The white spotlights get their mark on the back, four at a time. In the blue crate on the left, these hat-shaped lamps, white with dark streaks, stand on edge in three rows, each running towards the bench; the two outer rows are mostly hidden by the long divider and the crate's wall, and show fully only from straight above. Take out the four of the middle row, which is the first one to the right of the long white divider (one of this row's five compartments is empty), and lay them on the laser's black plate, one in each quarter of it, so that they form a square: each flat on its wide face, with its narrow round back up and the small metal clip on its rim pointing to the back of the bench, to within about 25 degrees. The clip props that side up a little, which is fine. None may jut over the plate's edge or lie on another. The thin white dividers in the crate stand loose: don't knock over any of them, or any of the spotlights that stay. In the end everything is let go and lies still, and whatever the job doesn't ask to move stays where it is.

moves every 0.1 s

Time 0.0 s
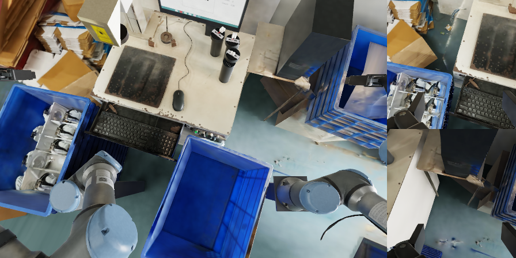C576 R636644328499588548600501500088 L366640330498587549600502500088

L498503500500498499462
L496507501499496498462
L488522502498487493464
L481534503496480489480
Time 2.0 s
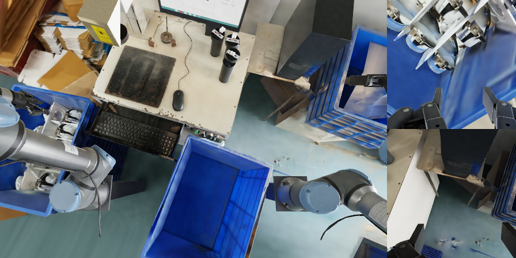C576 R636644328499588548600501500088 L311737339515598513433501574049

L460564518486457492500
L462564518486458493500
L469563516488466494500
L475564513490472495500
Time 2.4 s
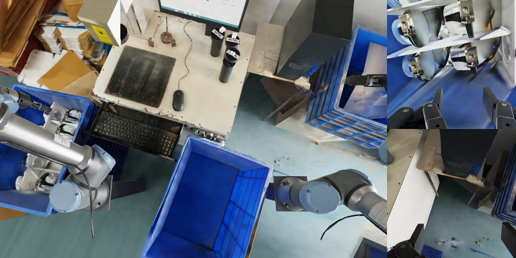C576 R636644328499588548600501500088 L298760345519598505407517533049

L486564508494484497500
L491565505497490498500
L498556501499497499500
L499548500
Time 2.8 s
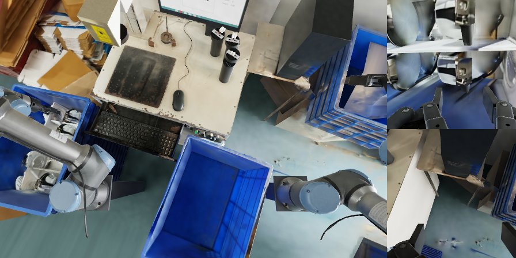C576 R636644328499588548600501500088 L295780347521598504404520521049

L500530500
L499519500
L499506500
L499503500
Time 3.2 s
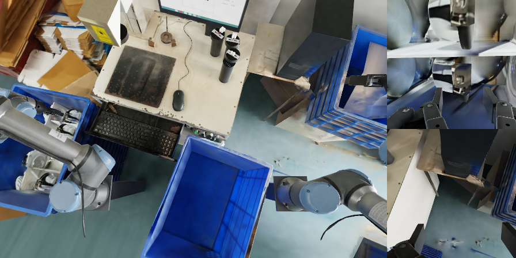C576 R636644328499588548600501500088 L295788347521598503404520521049

hold
hold
L500506499
L500512498
L502524498
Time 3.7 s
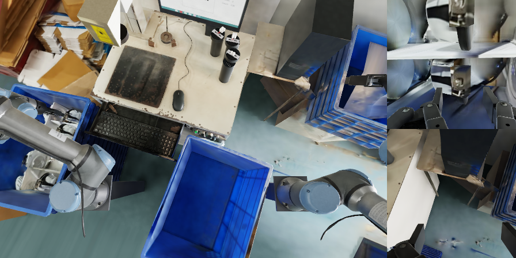C576 R636644328499588548600501500088 L295791347521598504404520521049

L504532497
R496500500501499500500 L505531498500500500493
R492501500501498500500 L505525500500500500493
R473502500503492499500 L503514501500500500494
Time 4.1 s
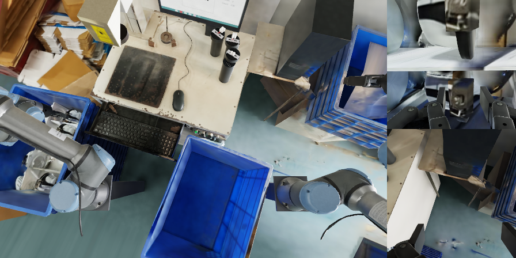C576 R634644328498588548600501502088 L296801346521598504404520520043

R459503501505488499500 L503509501
R436504501508481498500 L501502501500500500460
R427505501510479498500 L501501501500500500460
R418506500511476498500 L501500501500500500460
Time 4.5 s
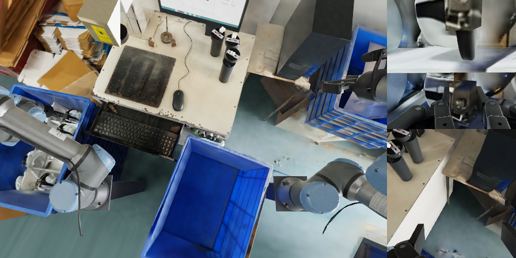C576 R615645329490584554598498521088 L297802346521598504404520520031

R418506500511477498500 L500500500500500500469
R417506500511476498500 L500499500500500500469
R417506500511476498500 L500499500500500500469
R418507500511476498500 L500497500
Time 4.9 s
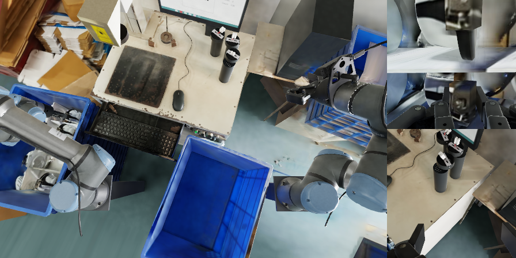C576 R582648329473575560585490551088 L297802346521598504404520520031

R417508500510476497500 L500496500
R416507499510476497500 L500488501
R417507499510476497500 L500482501
R417507499511476498500 L500467501
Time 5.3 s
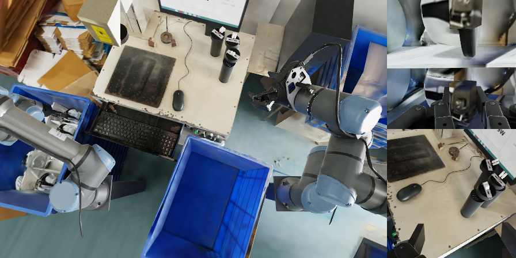C576 R552650329457568559566480572088 L297798346522598503404520520031

R417508500511476498500 L500457500
R416508500511476498500 L500444500
R417508499510476497500 L500439500
R417506499511476497500 L502434498501501501490
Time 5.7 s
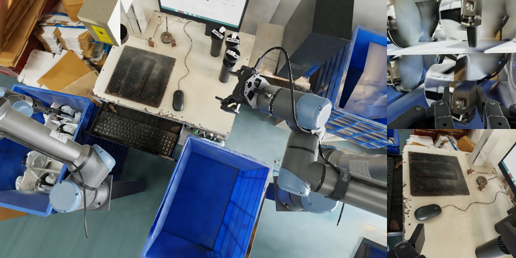C576 R522653329442562552542467585088 L297778346521598503404520520031

R417506499511476497500 L504432495
R417509499512478499500 L510430489501505501490
R418512499512479499500 L514428484501506500490
R419519499514482501500 L522428481502511499490
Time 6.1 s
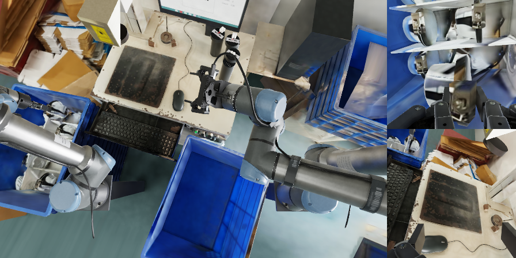C576 R496656328431557544520456587088 L300757343521598503405520525031

R420522500515484501500 L527428482502512497490
R422528499516486503500 L536431486502517495490
R422529499516487503500 L541432489502519493490
R423531499517487504500 L546434493502523491490
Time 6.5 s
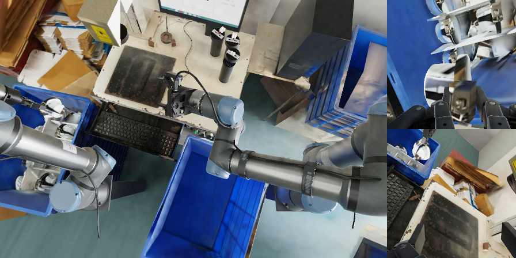C576 R465666328421545540504438578088 L315729337529596500415525546031

R422530499517488504500 L548435494502523490490
R423531500517488504500 L553441497502524487490
R423531499516488504500 L557446499503523485490
R423532499517487504500 L565456504503523481490
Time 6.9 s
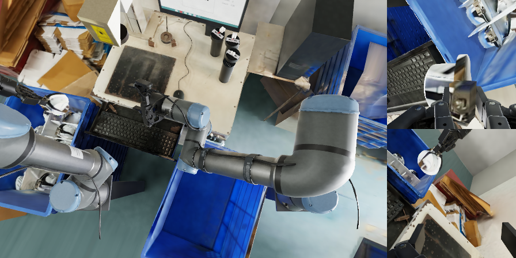C576 R437677328413533536497423563088 L334708336544590492437537569031

R423531498517487504500 L570462506503522479490
R423531499517488504500 L574469509502522476490
R425531499516488504500 L574471509501522475490
R434528499514489503500 L565476508501519478490
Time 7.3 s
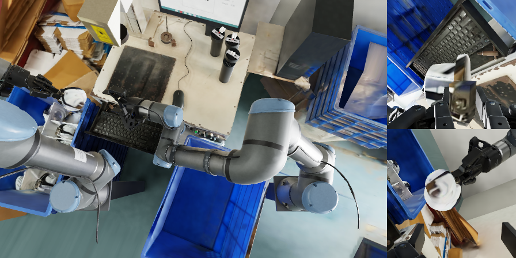C576 R410688328406522528493411545088 L360697338564574479471548583031

R444524499512491503500 L555479507501516481490
R465515500508495502500 L534488504501510488490
R479510501505497501500 L521493503501506493490
R493504499 L507498501500502498490
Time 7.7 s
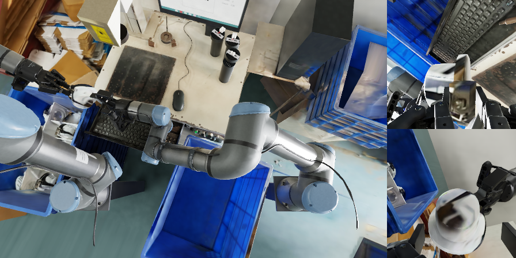C576 R398692328404517523492407536088 L372693340571565472488550586031

R497502500 L503498501
hold
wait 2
R496501501
R492502502
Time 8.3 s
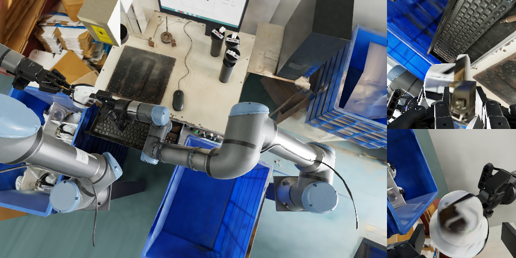C576 R396693328404517523492407536088 L373692340571564471489551586031

R482503505499500500500
R475505506
R470505507
R471506507
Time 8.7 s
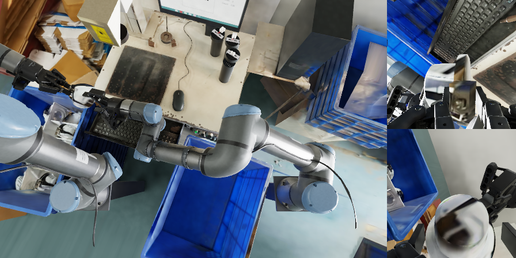C576 R389694330404517522492407536088 L373692340571564471489551586031

R476505505
R479505504
R487504502
R491502501
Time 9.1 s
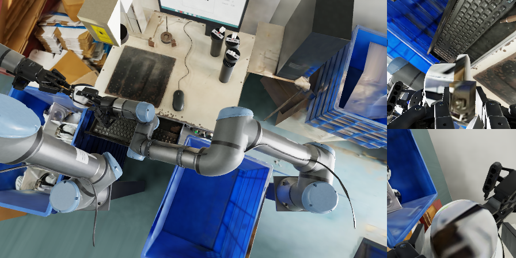C576 R381696332404517522492407536088 L373692340571564471489551586031

R497501500499500500460
R498500499499500500460
R499501499500500500460
R499501499500500500460
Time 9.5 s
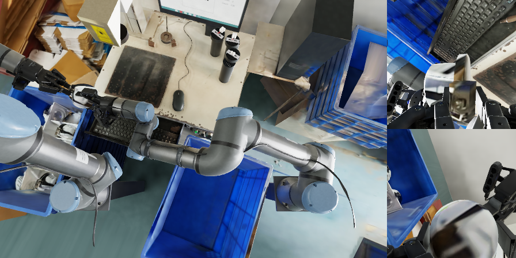C576 R381696332404517522492407537076 L373692340571564471489551585031

R499501499500500500460
R499501499500500500460
hold
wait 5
L500500500500500500519
